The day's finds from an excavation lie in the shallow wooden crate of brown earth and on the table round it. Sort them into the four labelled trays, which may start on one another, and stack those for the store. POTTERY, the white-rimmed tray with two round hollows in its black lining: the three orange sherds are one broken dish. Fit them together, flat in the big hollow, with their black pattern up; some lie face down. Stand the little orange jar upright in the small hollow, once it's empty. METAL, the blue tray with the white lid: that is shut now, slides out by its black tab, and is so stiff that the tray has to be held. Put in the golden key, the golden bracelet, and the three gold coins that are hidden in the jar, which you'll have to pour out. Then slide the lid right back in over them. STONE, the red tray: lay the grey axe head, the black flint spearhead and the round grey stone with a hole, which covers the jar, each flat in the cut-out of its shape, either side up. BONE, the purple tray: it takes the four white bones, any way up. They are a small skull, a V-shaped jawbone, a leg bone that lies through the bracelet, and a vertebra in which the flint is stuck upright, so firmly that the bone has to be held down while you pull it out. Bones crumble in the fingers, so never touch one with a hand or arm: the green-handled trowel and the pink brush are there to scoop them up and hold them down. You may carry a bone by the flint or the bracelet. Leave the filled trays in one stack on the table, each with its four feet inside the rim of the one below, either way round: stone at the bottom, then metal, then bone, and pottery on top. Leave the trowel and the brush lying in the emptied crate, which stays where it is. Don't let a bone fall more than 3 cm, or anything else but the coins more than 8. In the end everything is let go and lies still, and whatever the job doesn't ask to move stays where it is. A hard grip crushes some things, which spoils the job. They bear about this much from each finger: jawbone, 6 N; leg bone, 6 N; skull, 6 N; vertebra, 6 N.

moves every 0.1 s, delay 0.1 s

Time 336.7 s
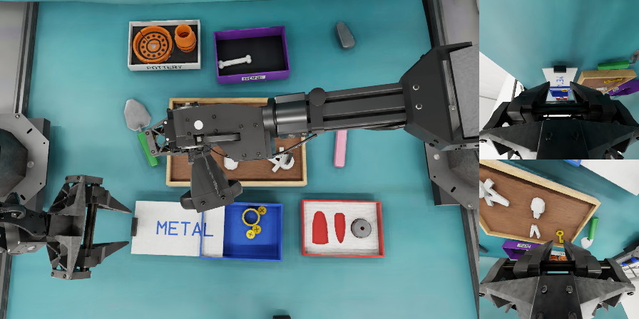C578 R478653295494597525404501473023 L449650246548588495507502600047

R495513516
R496513514500499498500
R498512510
R499513511
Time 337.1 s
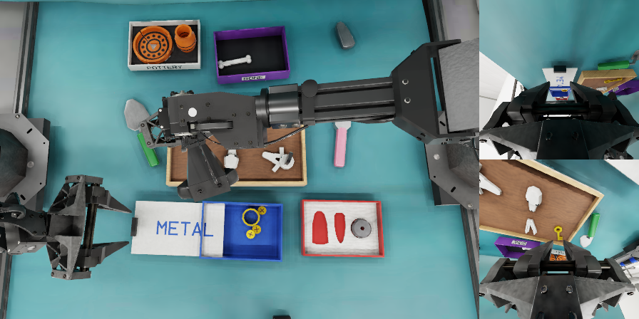C578 R476653298493597525405501470023 L449650246548588495507502600047

R498513512499500499500
R498514513
R498512512500500499500
R499512510
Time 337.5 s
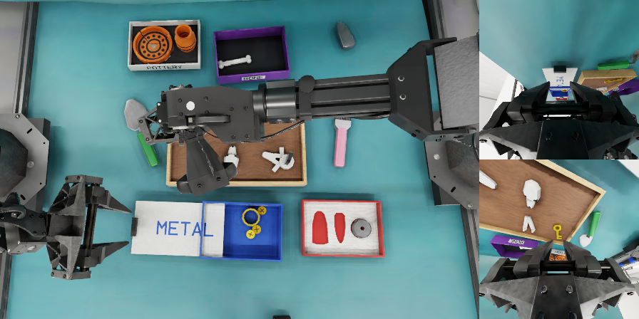C578 R475654300493597524405501469023 L449650246548588495507502600047

R500511507
R501511506
R501511506
R501510506
R502511506
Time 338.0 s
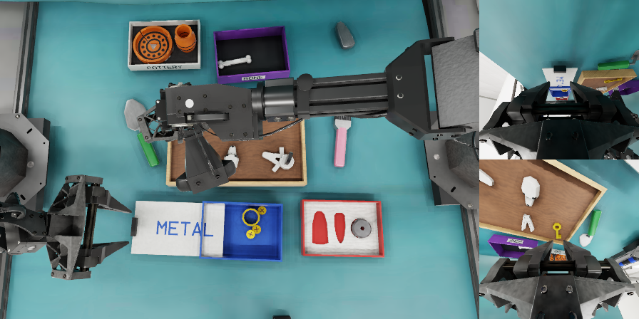C578 R474655300493597524405501468023 L449650246548588495507502600047

R502508505
R501505503
R501503502
R501503500
